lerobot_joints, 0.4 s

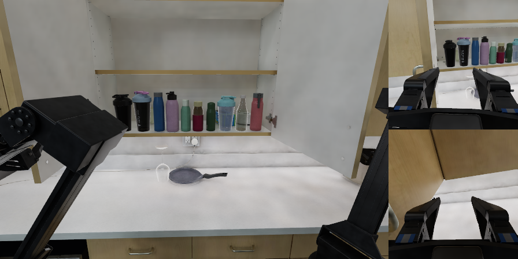R joints -69 20 23 -76 -88 56, 345 -606 374, 98 16 13, 19 -96 -19, 54. L joints 79 -36 66 75 -100 -59, 229 374 484, 94 -21 28, -21 -98 -5, 58. Camera -286 13 627, 96 -7 -25, -7 -100 0
{"right_j1.pos": -68.6, "right_j2.pos": 20.3, "right_j3.pos": 23.0, "right_j4.pos": -76.5, "right_j5.pos": -88.4, "right_j6.pos": 56.4, "right_grip.pos": 79, "left_j1.pos": 79.1, "left_j2.pos": -36.1, "left_j3.pos": 65.7, "left_j4.pos": 75.5, "left_j5.pos": -100.4, "left_j6.pos": -58.5, "left_grip.pos": 85}

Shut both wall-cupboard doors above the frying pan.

{"right_j1.pos": -72.7, "right_j2.pos": 14.1, "right_j3.pos": 20.1, "right_j4.pos": -81.3, "right_j5.pos": -89.4, "right_j6.pos": 64.4, "right_grip.pos": 78, "left_j1.pos": 83.6, "left_j2.pos": -27.2, "left_j3.pos": 53.9, "left_j4.pos": 80.1, "left_j5.pos": -100.3, "left_j6.pos": -64.0, "left_grip.pos": 84}
